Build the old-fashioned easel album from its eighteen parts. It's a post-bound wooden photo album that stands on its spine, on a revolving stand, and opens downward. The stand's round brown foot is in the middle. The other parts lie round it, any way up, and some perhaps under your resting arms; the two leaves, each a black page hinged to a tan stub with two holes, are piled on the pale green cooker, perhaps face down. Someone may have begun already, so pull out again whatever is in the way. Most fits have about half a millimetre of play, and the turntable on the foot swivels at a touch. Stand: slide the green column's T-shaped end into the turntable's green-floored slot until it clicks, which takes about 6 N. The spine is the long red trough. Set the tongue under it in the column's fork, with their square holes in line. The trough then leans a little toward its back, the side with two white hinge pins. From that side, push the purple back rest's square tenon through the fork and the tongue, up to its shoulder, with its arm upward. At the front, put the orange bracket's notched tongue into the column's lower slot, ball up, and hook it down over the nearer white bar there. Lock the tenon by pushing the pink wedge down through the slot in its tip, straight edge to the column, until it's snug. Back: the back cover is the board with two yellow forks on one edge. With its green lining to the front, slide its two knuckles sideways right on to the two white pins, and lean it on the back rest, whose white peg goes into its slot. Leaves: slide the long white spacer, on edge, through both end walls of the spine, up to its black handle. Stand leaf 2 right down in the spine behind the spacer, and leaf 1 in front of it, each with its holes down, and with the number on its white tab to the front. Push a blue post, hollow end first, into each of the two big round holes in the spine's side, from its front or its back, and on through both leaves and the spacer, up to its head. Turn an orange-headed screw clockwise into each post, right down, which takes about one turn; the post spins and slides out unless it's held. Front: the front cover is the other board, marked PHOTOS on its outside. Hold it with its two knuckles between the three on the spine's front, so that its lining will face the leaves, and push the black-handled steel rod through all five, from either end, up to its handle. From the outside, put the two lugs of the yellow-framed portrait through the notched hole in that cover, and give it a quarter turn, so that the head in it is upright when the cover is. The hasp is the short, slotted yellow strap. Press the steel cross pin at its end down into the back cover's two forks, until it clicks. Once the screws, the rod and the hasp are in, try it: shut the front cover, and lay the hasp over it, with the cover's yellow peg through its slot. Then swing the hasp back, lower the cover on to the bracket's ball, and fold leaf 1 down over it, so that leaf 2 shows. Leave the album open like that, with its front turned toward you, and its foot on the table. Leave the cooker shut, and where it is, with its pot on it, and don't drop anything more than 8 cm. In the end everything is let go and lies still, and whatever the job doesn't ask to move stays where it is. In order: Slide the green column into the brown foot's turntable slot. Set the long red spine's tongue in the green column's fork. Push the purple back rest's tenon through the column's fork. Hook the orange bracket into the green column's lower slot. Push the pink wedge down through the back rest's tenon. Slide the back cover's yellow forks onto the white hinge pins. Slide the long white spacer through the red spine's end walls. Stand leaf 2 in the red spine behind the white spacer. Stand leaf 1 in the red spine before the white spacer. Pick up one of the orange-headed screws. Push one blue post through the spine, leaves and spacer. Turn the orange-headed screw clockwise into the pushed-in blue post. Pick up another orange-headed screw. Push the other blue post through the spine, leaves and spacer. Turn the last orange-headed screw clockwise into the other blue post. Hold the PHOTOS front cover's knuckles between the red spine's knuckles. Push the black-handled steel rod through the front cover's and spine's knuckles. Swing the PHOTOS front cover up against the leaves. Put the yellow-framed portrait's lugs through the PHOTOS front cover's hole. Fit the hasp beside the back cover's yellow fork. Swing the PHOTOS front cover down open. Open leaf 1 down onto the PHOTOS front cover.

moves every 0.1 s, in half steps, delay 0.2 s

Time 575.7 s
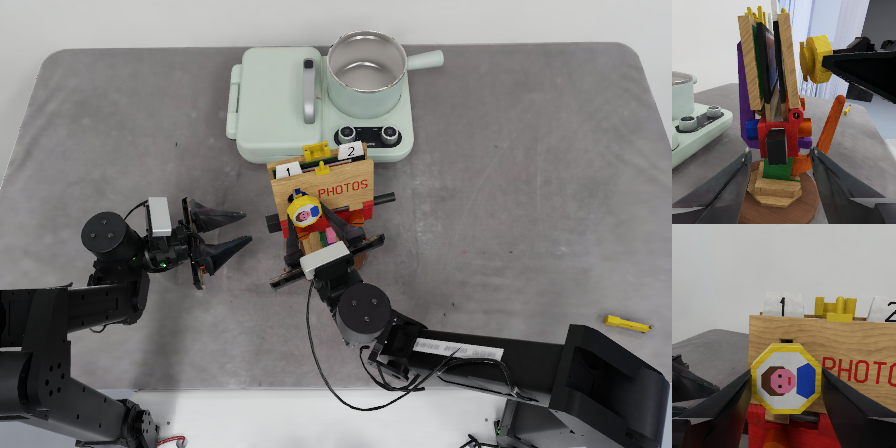C565 R487662329458501591591499542048 L465677331596497528528484405040

L494512502
L494514502
L496514501497504500500
L497510500
L499504498
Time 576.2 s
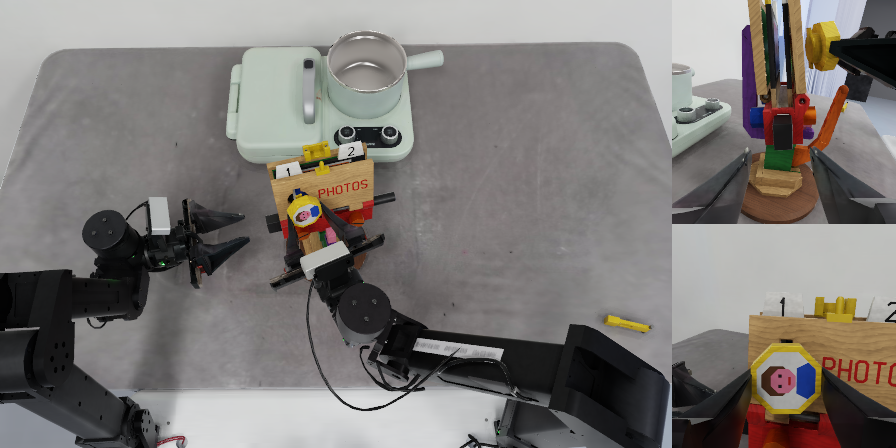C565 R487662329458501591591500542048 L463681332596498527526482405040

hold
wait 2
L518502501
L534500504
L528500506
L523500507
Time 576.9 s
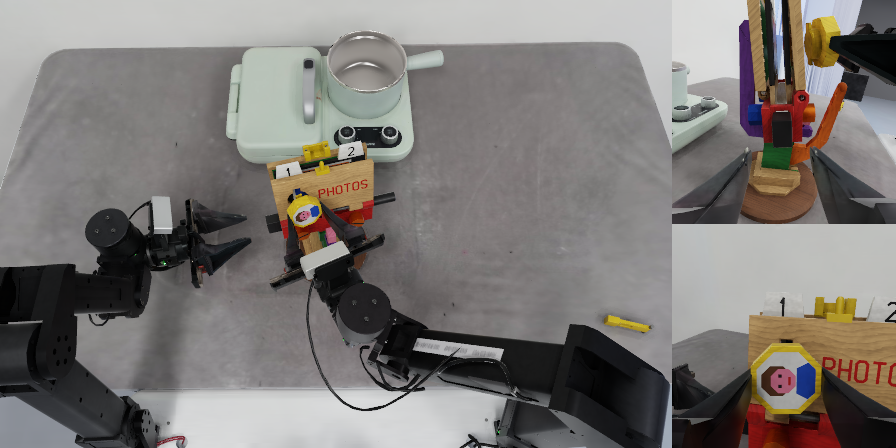C565 R487662329458501591591500542048 L466681331597498524524482405040

L526500508501498502500
L526500508
L520502507
L514502505
L514502505
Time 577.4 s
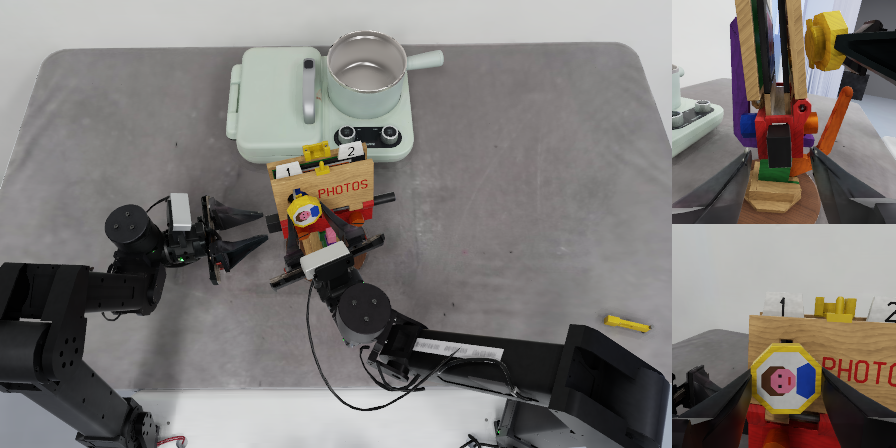C565 R487662329458501591591500542048 L472681333597498525524483404040

L515502503
L516504505
L515504506
L508502504
L504502502
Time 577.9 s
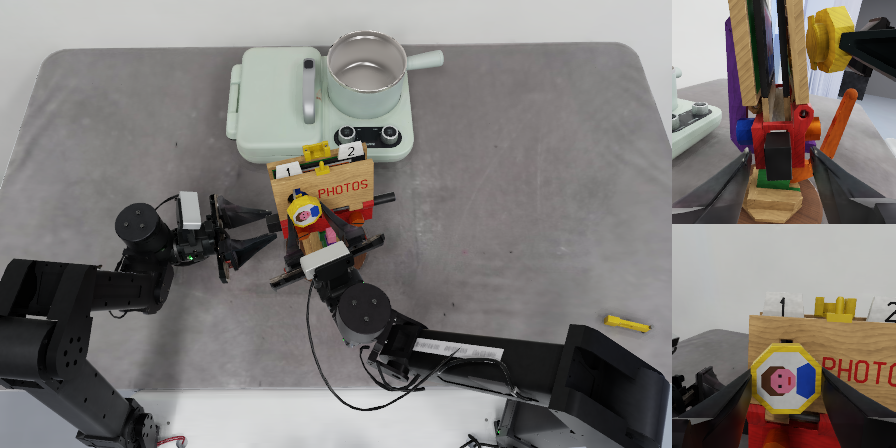C565 R487662329458501591591500542048 L475681334597498525524483404040

hold
hold
L503502500500498500460
L503502500500498500460
L500500500500500500476
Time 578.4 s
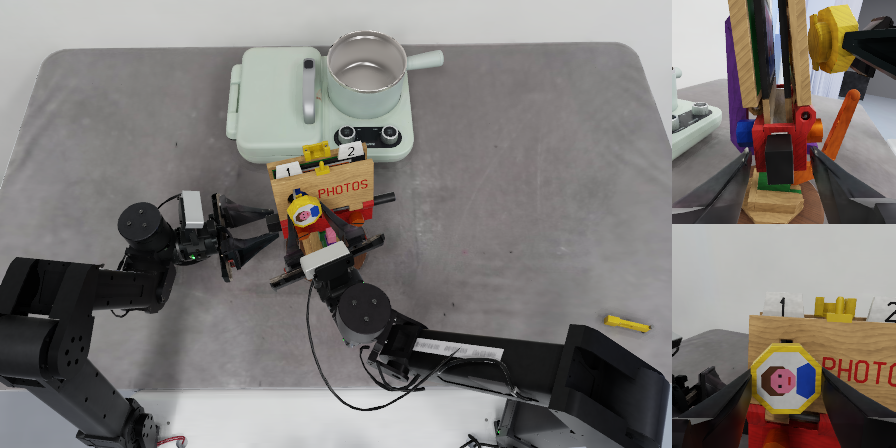C565 R487662329458501591591500542048 L475681334597498525525483405024

L500500500500500500483
L500502500500500500483
L500502500500500500483
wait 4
L502500493500492500490
L504500489500484500490
L505500486500480500490
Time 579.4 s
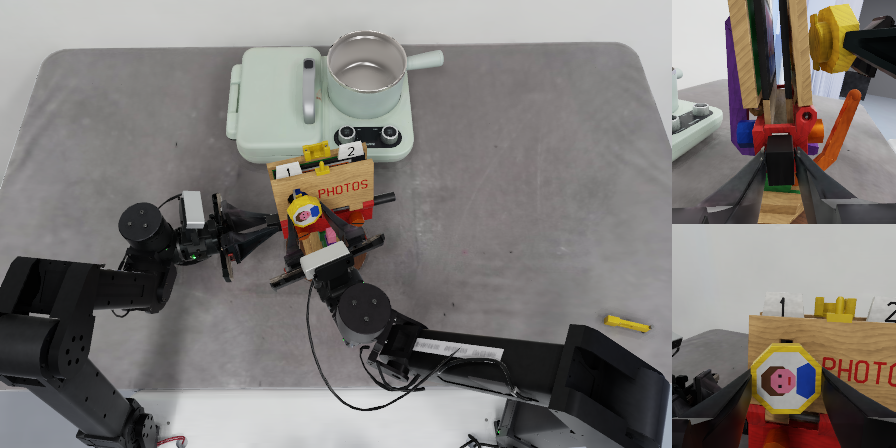C565 R487662329458501591591500542048 L476681334596498527526484405018

L503500490500486500490
L504500492500486500490
L504500489499484498490
L502500493499488498490
hold
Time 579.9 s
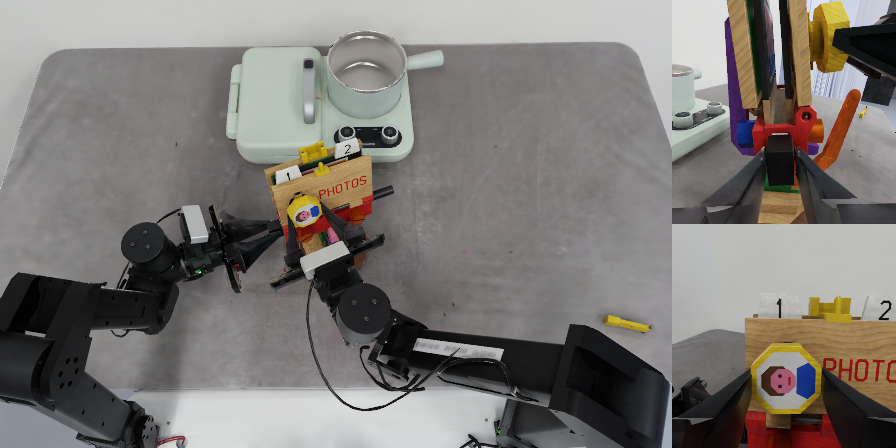C565 R487662329458501591591500542048 L476681331591498540540484410018

hold
hold
hold
hold
hold
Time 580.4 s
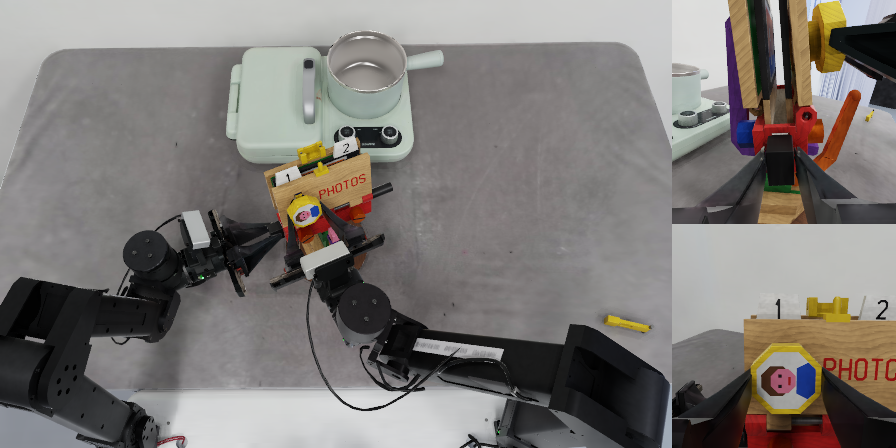C565 R487662329458501591591500542048 L477681331591498541541484410018

hold
R500502500502500503490
R500502503504502505490
R500504503
R500504503
R500504503
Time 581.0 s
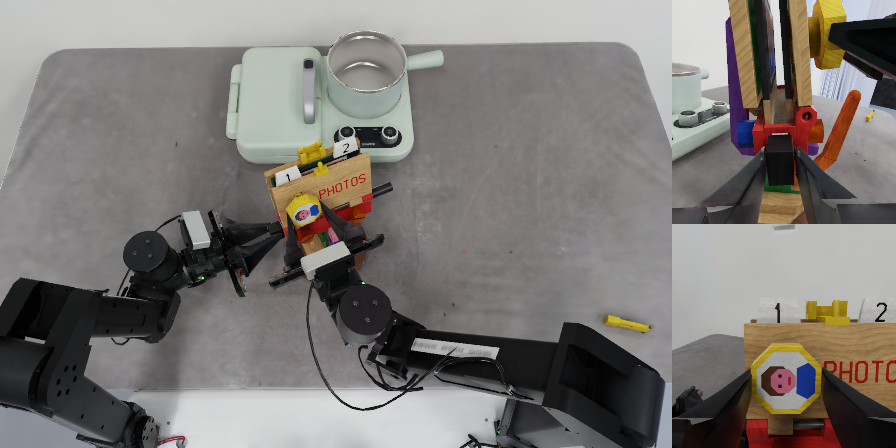C565 R487662330459499591591501541048 L477681331591498542541483410018

R497506502
R496508505
R498508504
R499508506
R499508506
